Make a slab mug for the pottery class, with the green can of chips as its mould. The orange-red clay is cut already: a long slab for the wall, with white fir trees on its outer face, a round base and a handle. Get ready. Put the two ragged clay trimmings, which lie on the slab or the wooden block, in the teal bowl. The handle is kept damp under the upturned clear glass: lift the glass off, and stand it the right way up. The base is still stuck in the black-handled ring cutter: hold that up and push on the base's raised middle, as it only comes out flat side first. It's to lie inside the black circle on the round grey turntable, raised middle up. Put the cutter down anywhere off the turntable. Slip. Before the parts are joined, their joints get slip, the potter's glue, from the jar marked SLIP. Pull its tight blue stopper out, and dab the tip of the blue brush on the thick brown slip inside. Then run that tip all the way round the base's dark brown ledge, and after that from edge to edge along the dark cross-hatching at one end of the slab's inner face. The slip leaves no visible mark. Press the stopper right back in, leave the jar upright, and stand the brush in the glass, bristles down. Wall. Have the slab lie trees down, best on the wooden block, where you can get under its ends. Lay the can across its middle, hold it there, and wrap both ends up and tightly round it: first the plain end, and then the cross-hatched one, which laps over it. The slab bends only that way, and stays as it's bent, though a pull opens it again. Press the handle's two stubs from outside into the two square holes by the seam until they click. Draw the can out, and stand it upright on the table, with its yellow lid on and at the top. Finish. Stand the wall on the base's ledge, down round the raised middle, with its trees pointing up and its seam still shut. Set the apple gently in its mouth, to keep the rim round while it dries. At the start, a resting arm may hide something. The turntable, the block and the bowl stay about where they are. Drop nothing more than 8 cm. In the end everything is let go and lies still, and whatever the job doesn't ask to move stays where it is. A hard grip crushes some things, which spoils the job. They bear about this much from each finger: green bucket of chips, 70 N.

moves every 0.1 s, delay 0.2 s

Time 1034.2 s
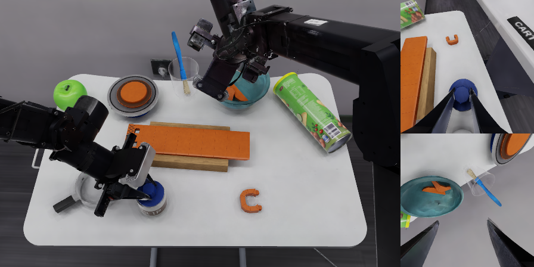C558 R511641388480580556416456533087 L472661315574564479474498404025

R517501495491519511500 L495509500501500505490
R516501495492520511500 L495509500501500505490
R516501496492520511500 L495509500501500505490
R517501496492520510500 L495509500501500505490
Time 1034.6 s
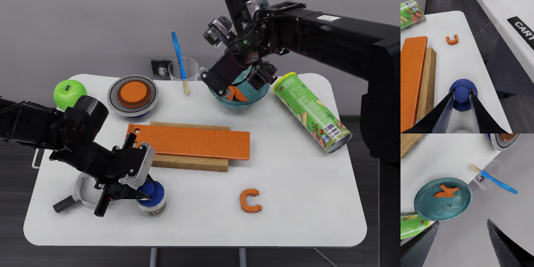C558 R518643386483584552433452556087 L472661315574564479474498404025

R517501496492520510500 L495509500501500505490
R516501496492520510500 L495509500501500505490
R516502496492520510500 L495509500501500505490
R516503496492520509500 L495509500501500505490
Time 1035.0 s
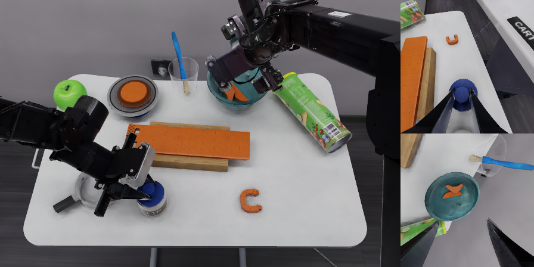C558 R524645385486587548454451574087 L472661315574564479474498404025

R516504496492521509500 L495509500501500505490
R515505495492521509500 L495509500501500505490
R516505495492521509500 L495509500501500505490
R516505496492521509500 L495509500501500505490
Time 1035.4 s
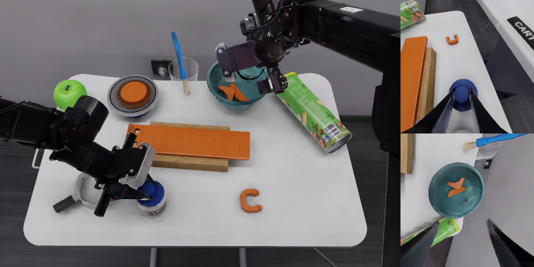C558 R530646384488589544479455587087 L472661315574564479474498404025

R516505496492521509500 L495509500501500505490
R515505495492521508500 L495509500501500505490
R515505495492521508500 L495509500501500505490
R514505495492521508500 L495509500501500505490
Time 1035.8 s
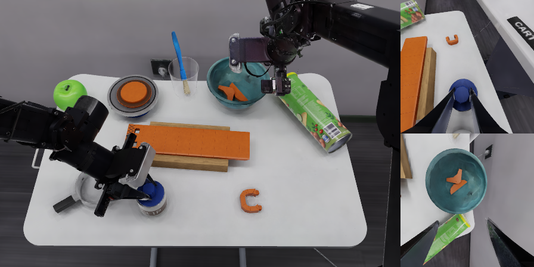C558 R536648383490592539506462592087 L472661315574564479474498404025

R515505495492521508500 L495509500501500505490
R515505495492521507500 L495509500501500505490
R515504495493521507500 L495509500501500505490
R515504495493522507500 L495509500501500505490
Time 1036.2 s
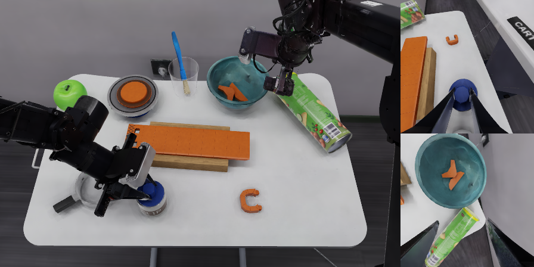C558 R541650382491594533532471590087 L472661315574564479474498404025

R514504495493522507500 L495509500501500505490
R514505495492522507500 L495509500501500505490
R514505495492522507500 L495509500501500505490
R514505495493521506500 L495509500501500505490
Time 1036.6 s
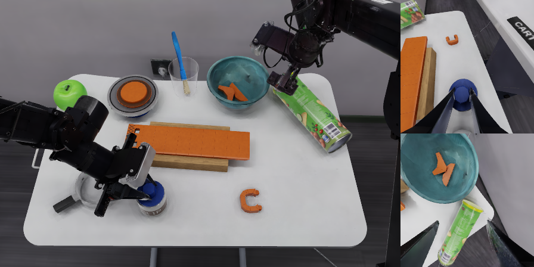C558 R547652381492596529557480580087 L472661315574564479474498404025

R512504495493519505500 L495509500501500505490
R509502496495514504500 L495509500501500505490
R507502496495512504500 L495509500501500505490
R506502496496511504500 L495509500501500505490
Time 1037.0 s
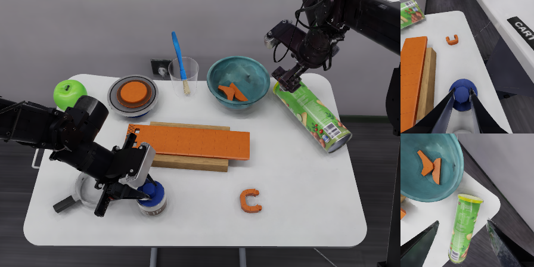C558 R552653381493597524575490565087 L472661315574564479474498404025

R506502496496511504500 L495509500501500505490
R505501496496510503500 L495509500501500505490
R505502496496509502500 L495509500501500505490
R504501497496508502500 L495509500501500505490
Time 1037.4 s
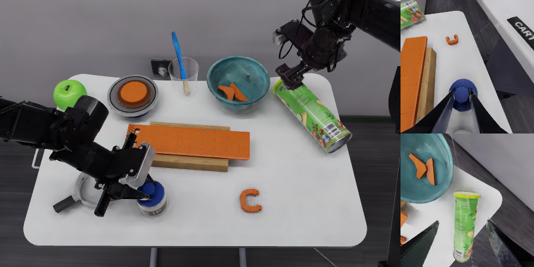C558 R554654380492597521583495555087 L472661315574564479474498404025

R503500497497505502500 L495509500501500505490
R501500497498503501500 L495509500501500505490
R499499497 L495509500501500505490
R499499497 L495509500501500505490
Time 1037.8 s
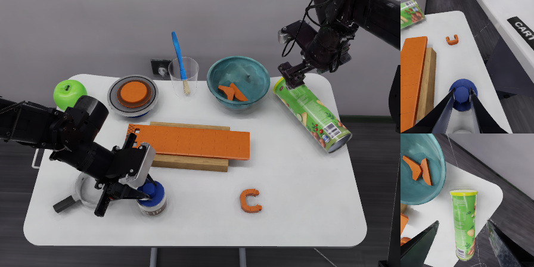C558 R556655380492598519587497549087 L472661315574564479474498404025

R499499497 L495509500501500505490
R499499497 L495509500501500505490
R499499497 L495509500501500505490
R499499497 L495509500501500505490
R499499498 L495509500501500505490
L495509500501500505490
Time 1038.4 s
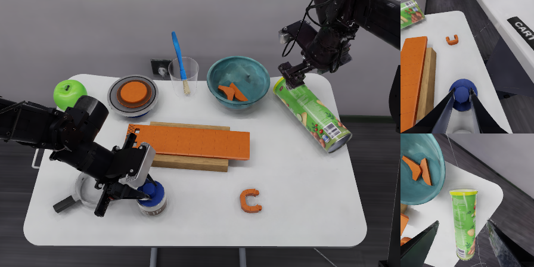C558 R556655380492598519588498548087 L472661315574564479474498404025

L495509500501500505490
L495509500501500505490
L495509500501500505490
R498506502499500500500 L495509500501500505525
R498513504498500499500 L495509500501500505525
R497527507496499498500 L495508499501500504521
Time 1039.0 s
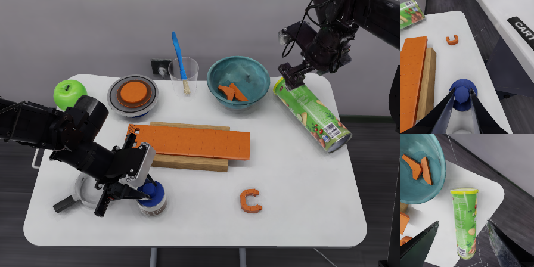C558 R556655379492598518588498548087 L472661315574564479474498404027

R498536508494499497500 L495506500500500504500
R499536507495500497500 L496506501500500504500
R500533505496500497500 L496506501500500504500
R500523504 L495506501501500504500
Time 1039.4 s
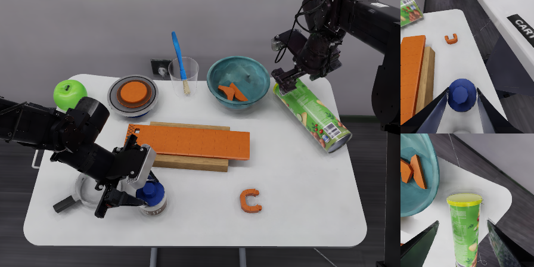C558 R554664382493599513587499549087 L472661314573564478473498404049

R500516504 L495506500501499504500
R501508502500500499463 L490499501501499504500
R501504502500500499463 L486493503501499504500
R502502501500500499476 L480482506499498504538
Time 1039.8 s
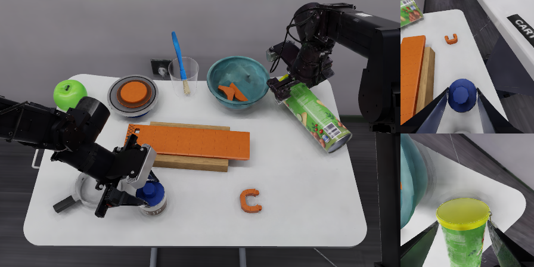C558 R553672383495599510587500549081 L472661314573565478473498404049

R501502500500500499485 L480470509498498501538
R501502500500500499485 L487475506498499499525
R501501500500500499485 L494483506495495500506
R501502500 L498485510492490502500
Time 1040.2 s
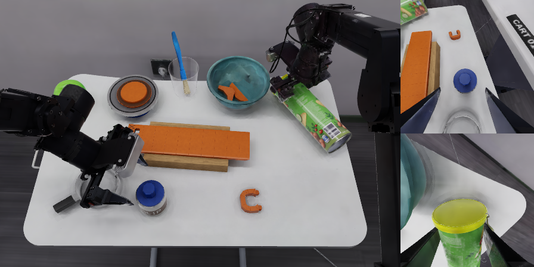C558 R553672383495599510587499549066 L465656318570568480476496403083

R501502500 L502485519490485502500
R501502500 L505487520488483503500
R502502500 L507490520486482503500
R501502500 L507491519486482503500
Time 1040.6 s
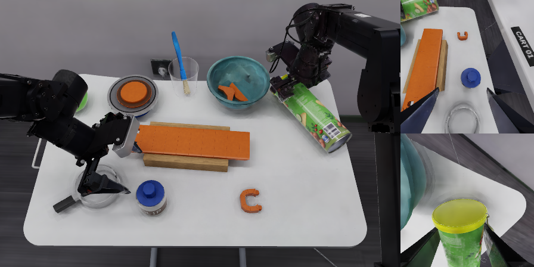C558 R553672383495599510587499549066 L464651323571569483489488401086

R501502500 L507490519486481503500
R502502500 L508490520486481503500
R501502500 L508490520486482503500
L508490519486482503500
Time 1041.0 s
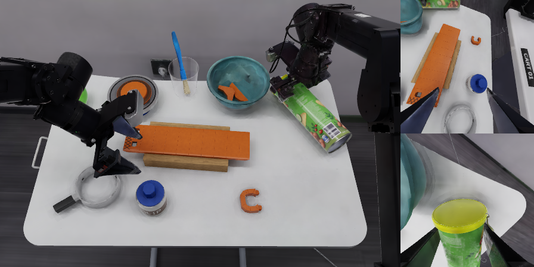C558 R553672383495599510587499549066 L467648331571570489512472405086

R501502500 L507490519486482503500
R501502500 L507491520486482504500
R502502500 L506493520486482504500
R502501500 L505493520486482505500
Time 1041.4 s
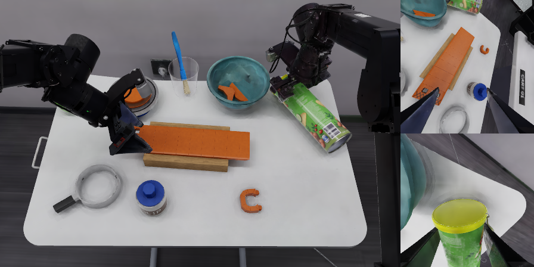C558 R553672383495599510587499549066 L470645339569572493534459416086

L505493520486482505500
L505493519487482505500
R501502500 L506493519487482505500
L506493519486482505500
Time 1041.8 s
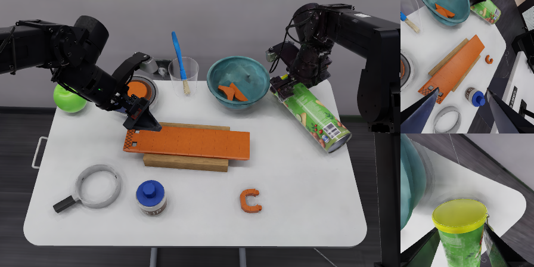C558 R553672383495599510587499549066 L472643348566575496554449433086

L505493520486482505500
L505493519486482505500
L504493518487483505500
L504493515489485504500
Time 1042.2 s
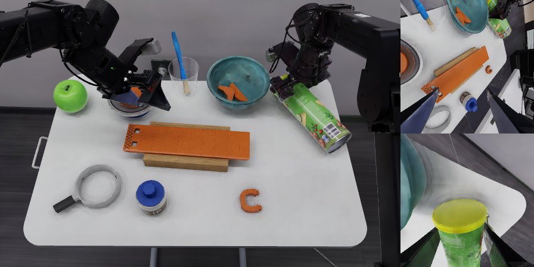C558 R553672383495599510587499549066 L474642357561579498570445455086

L503495510491488503500
L503495508492490502500
L503495508494492502500
L502495507495493502500
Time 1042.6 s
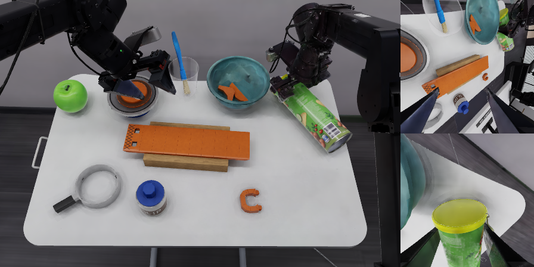C558 R553672383496599510587499549066 L476641363557582498579444476086

L502495507495493502500
L501495505496495501500
L501496505496495501500
L502495505496494501500
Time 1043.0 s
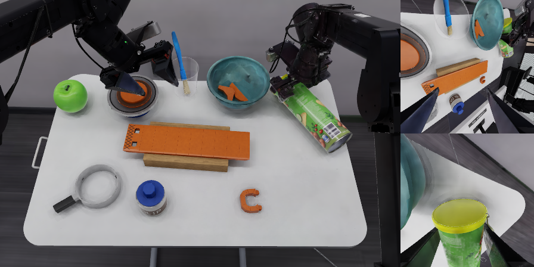C558 R553672383496599510587499549066 L476640367555583498583445486086

L501496504497496501500
L501496501
L500497499
L500497499
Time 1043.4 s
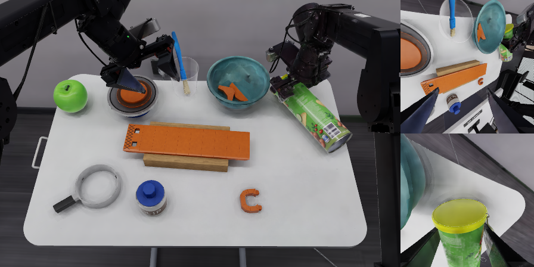C558 R553672383496599510587499549066 L477640368554584498584446493086

L501496500
L501497500
L500497500
L500496500
L500496500
L500497500
L500497500
L501496500
L501496500
L500497500
L500497500
L500496500
L500497500
L500497500
L500496500
L500496500
L500496500
L500497500
L500497500
L500497500
L500497500
R501492498 L500497500
R501485497 L500497500
R501468491501498501490 L500497500
R501451485501497501490 L500497500
R500441483504491502490 L500497501
R500444480506486502490 L501497501
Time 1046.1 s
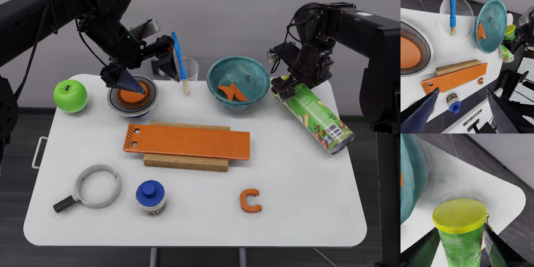C558 R554669381496600509587499549066 L477640368554584497584446494086

R496458476505481503490 L501497501
R491467478506479503490
R483478482506478504490
R478484486506477504490
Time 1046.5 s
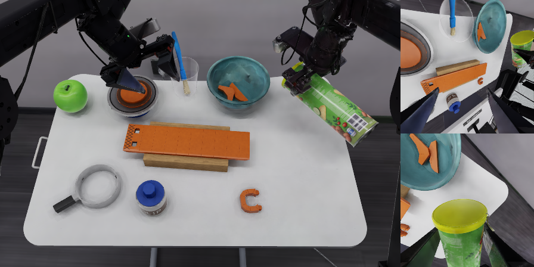C558 R555653373494599513578496563066 L477639368554584497584446493086

R474489488506477505490
R475490488506477504490
R475489488506477504490
R475488488507477504490
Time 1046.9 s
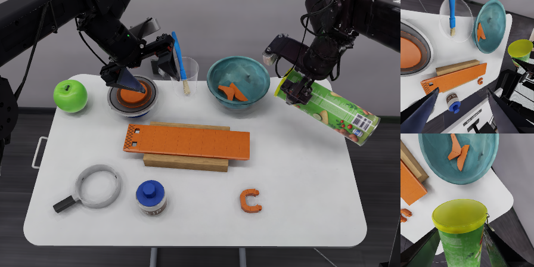C558 R549650367487598515558495581066 L477639368554584497584446493086

R475489488507477505490
R475489488507477505490
R475489488507477504490
R475489488507477504490
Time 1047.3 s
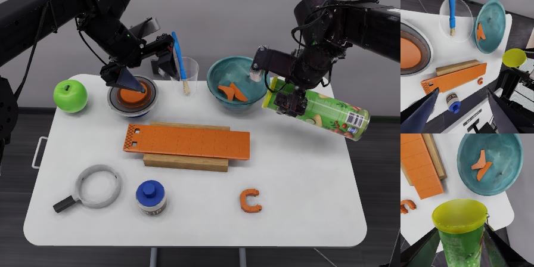C558 R541650361479597515534492594066 L477639368554584497584446493086

R475489488507477505490
R475490488507478505490
R475489488508478505490
R475489488508477505490
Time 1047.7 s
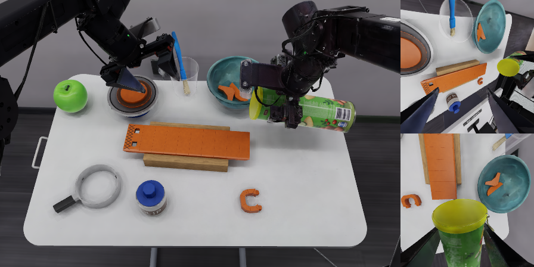C558 R534650357473595514508488599066 L477639368554584497584446493086

R475489488508477505490
R475490488508478506490
R475490487508478506490
R475489487508478506490
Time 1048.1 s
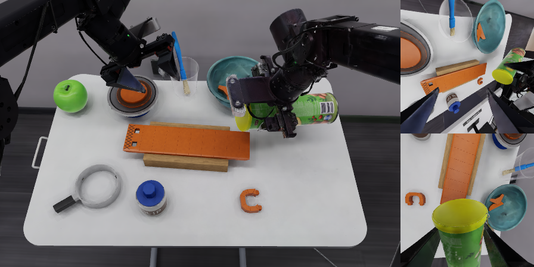C558 R527649352466593512482481596066 L477639368554584497584446493086

R475488488509477506490
R474489488509477506490
R475489487509478506490
R475489486509478507490
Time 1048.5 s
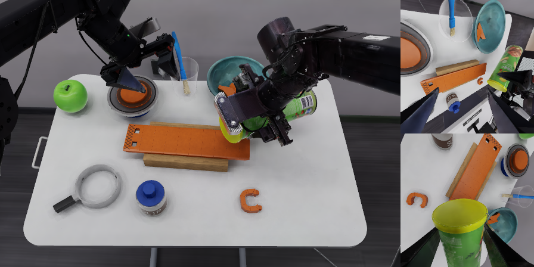C558 R519649347460591510459473587066 L477639368554584497584446493086

R475489487509478507490
R475489488509478507490
R474489487509478507490
R474488486509478508490
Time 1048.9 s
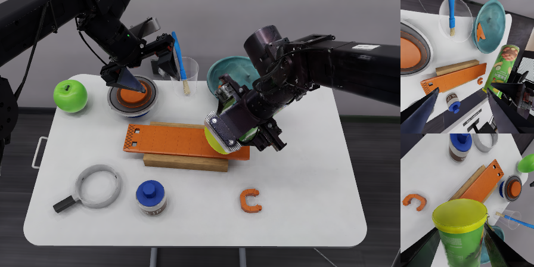C558 R512649343454589506439464571066 L477639368554584497584446493086

R475488486509478508490
R475488487509478508490
R475489487510478508490
R474489486510478509490
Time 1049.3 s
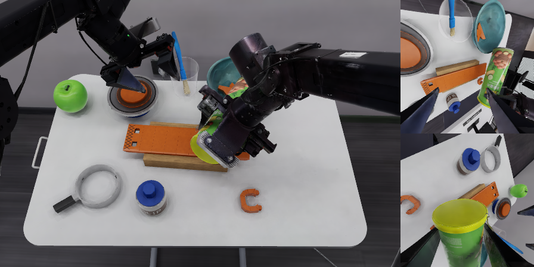C558 R504649338449586501426455549066 L477639368554584497584446493086

R475490486509479509490
R476491486508479509490
R480499489507483508490
R485506492505488507490
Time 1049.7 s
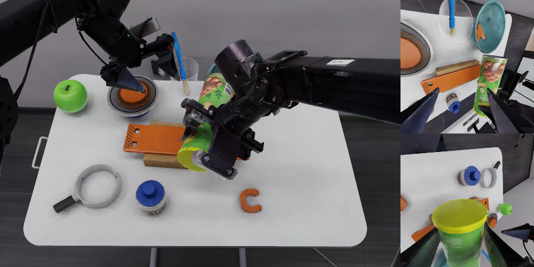C558 R497648334444583496419446525066 L477639368554584497584446493086

R490503496503493505490
R493501498502496504490
R494501499501497504490
R495503499501498504490
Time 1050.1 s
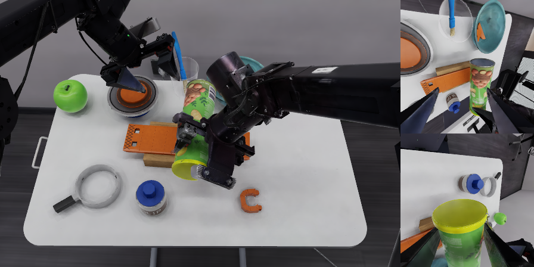C558 R493652331442581493419443512066 L477639368554584497584446493086

R495502499500498504490
R495500500501498504490
R495497500501498504490
R495497499500499504490
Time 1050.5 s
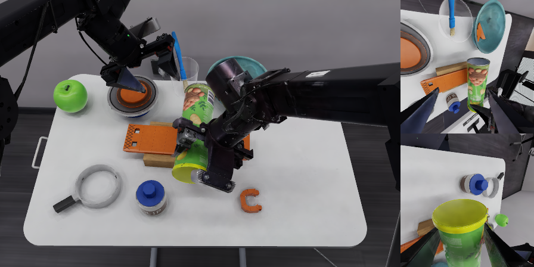C558 R493656331442581493418443511066 L477639368554584497584446493086

R495499499500499504490
R495500499500499504490
R495496499500498504490
R495493500500498504490
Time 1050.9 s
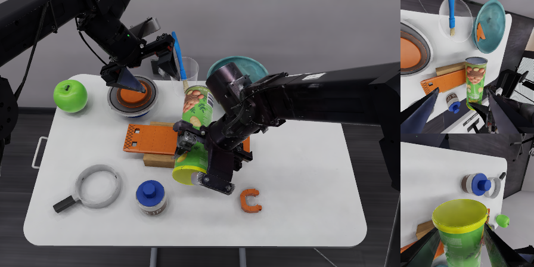C558 R493658331442581493419443511066 L477639368554584497584446493086

R495492500500498504490
R495491500500499504490
R495491499500499504490
R495491500500499504490
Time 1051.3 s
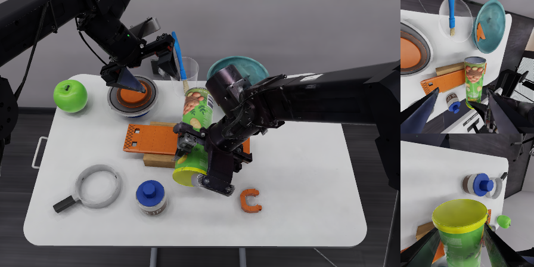C558 R493659331442581493418443511066 L477639368554584497584446493086

R495491500500499504490
R495491500500499504490
R495491500500499504490
R495491500500499504490
R495491499500499504490
R496492500501499504490
R497493501501499503490
R498495500
R499495500
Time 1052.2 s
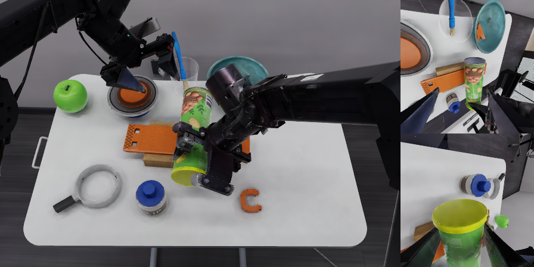C558 R492658331441580492420442511066 L477639368554584497584446493086

R499495500
R499495500
R498495499
R498495499
R499496500
R499497500
R499497500
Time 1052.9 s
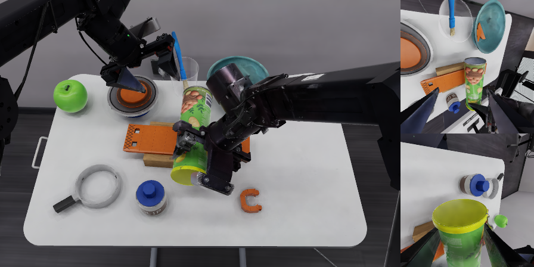C558 R492658331440580492420441511066 L477639368554584497584446493086

R499497500
R499497500
R499497500
R500501500
R501504500
R501507500
R501509499
R501510499
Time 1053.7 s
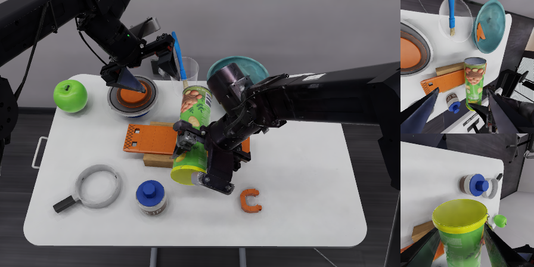C558 R492658331439579492421440510066 L477639368554584497584446493086

R502511499
R502508499
R501505499
R500503499
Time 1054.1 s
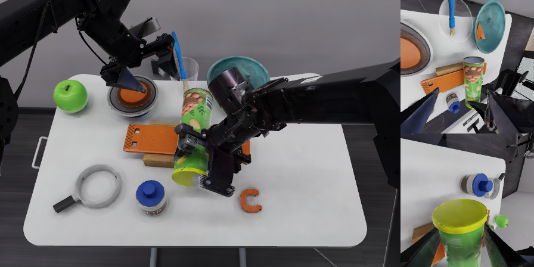C558 R493660331439579493421440510066 L477639368554584497584446493086

R500503499
R500503499
R500503499
R500503499
R500502499
hold
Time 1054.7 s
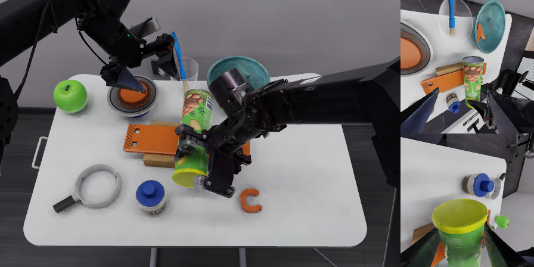C558 R493661331439579492421440510066 L477639368554584497584446493086

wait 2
R500502500
R500503500
R500506500
R500507500
R500505500
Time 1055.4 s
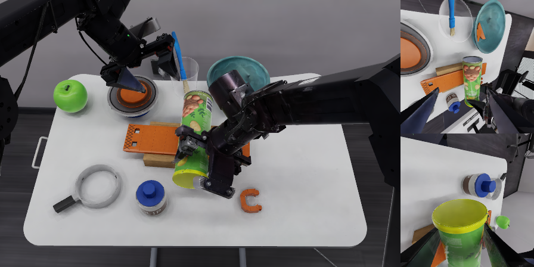C558 R493662331439579492421440510066 L477639368554584497584446493086

R501505500
R501508499
R502507498
R503508497
